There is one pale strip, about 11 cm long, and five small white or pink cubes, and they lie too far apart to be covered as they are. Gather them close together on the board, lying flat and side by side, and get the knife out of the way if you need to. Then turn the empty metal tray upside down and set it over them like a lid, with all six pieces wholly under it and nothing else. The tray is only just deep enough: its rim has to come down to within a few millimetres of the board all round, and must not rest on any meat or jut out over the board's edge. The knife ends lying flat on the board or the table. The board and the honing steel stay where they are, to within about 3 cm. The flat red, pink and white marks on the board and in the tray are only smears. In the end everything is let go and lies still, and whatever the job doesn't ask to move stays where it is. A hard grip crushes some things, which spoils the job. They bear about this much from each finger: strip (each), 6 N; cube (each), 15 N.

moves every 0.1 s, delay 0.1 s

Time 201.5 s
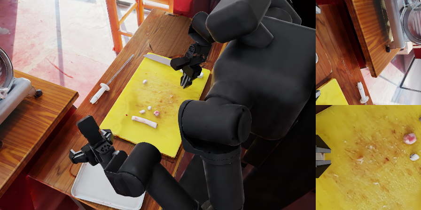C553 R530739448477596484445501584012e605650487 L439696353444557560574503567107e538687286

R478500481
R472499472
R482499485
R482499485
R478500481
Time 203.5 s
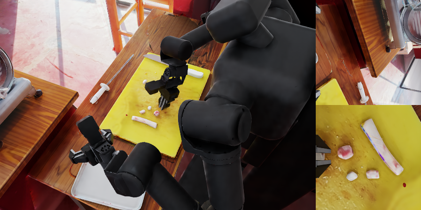C553 R505746422476596484446500584012e574667476 L439696353444557560574503567107e538687286

R500506499e494496501
R501503499501500499517e494494503
R500501502502500500517
R499501501501500500512
hold
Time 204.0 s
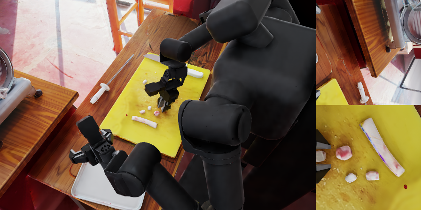C553 R505747422477596485446500584027e573666477 L439696353444557560574503567107e538687286

hold
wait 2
R500483501
R500466501
R490473514499498502507
R484491529500495502507
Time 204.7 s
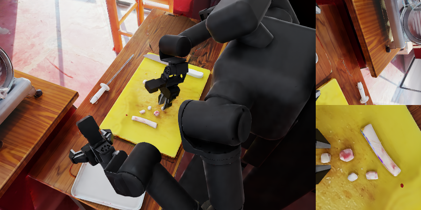C553 R505740423477596484444501583030e572663478 L439696353444557560574503567107e538687286

R487499532501496500505
R488500530501496500500
R486501533501495500500
R488501531501496500500
R488500531501496500500
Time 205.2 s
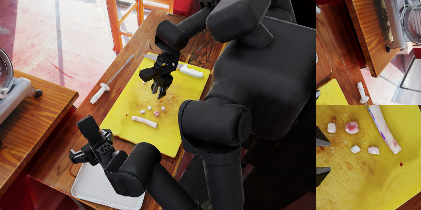C553 R498740438478596483437500578034e571654484 L439696353444557560574503567107e538687286

R488501533500495500500
R488500532501496500500
R489501532501496500500
R488501530500495500500
R489501531501496500500
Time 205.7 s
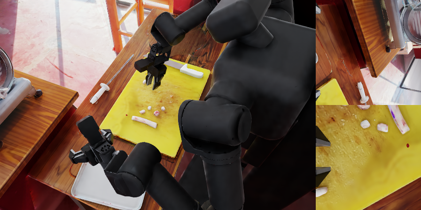C553 R492740451480596480431500572034e570648486 L439696353444557560574503567107e538687286

R493500519
R495501514500499500500
R495501513499498500500
R494501515
R495500512500498500500
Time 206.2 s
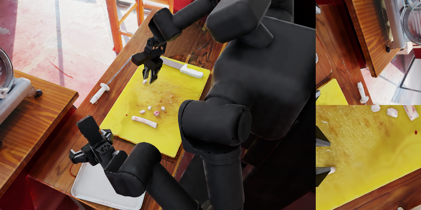C553 R488741461481596480428500569034e568645487 L439696353444557560574503567107e538687286

R496500509
R497500508
R497500506500499500500
R497500505
R497500505
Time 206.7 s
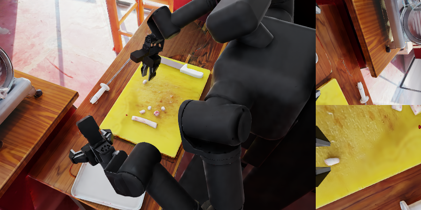C553 R487741465482596479426500568034e568644487 L439696353444557560574503567107e538687286

R498501505500499500500
R498500504
R499500502
hold
hold
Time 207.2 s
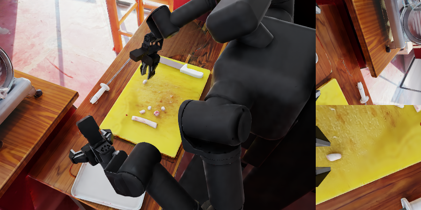C553 R486741467482596479426500567034e566645486 L439696353444557560574503567107e538687286

hold
R497508496
R494515494
R494520491
R494520492
R497512495500500500474
R500505499500500500474
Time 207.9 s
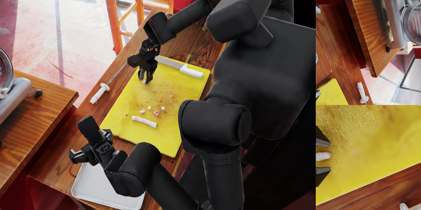C553 R483748463482596479425500567027e563648484 L439696353444557560574503567107e538687286

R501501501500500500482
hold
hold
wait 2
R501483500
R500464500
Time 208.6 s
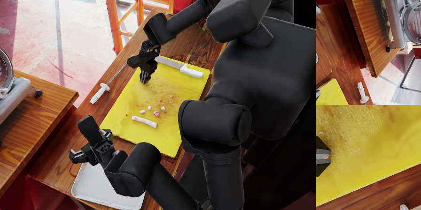C553 R483747464482596479426501567008e563648484 L439696353444557560574503567107e538687286

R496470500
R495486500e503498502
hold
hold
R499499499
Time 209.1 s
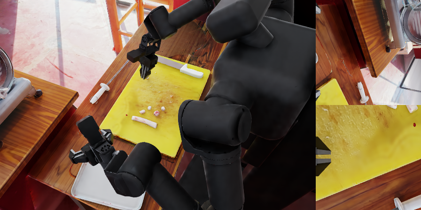C553 R483739464482596479426500567007e565645486 L439696353444557560574503567107e538687286

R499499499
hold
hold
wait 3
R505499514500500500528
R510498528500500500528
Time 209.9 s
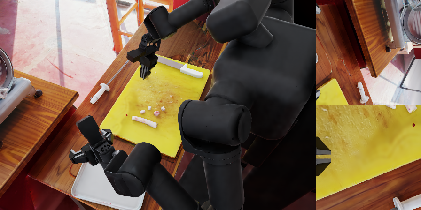C553 R483739464482596479425500566011e565645486 L439696353444557560574503567107e538687286

R512498536501501500520
R508499524501501500505
R506499519
R506499518
R506500520
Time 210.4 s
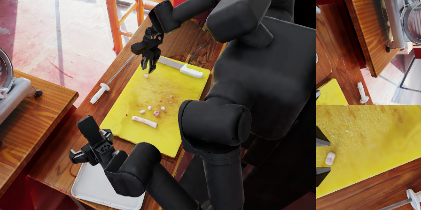C553 R487738476481596479425500567034e570643489 L439696353444557560574503567107e538687286

R505500516
R504500513
R504499511
R503500509
R503500508
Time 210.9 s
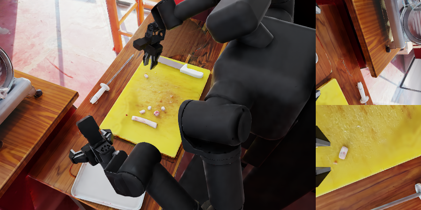C553 R489738481481596479426500567034e572642489 L439696353444557560574503567107e538687286

R503500508
R503500508
R502500508
R501500506
R501500504e503504499
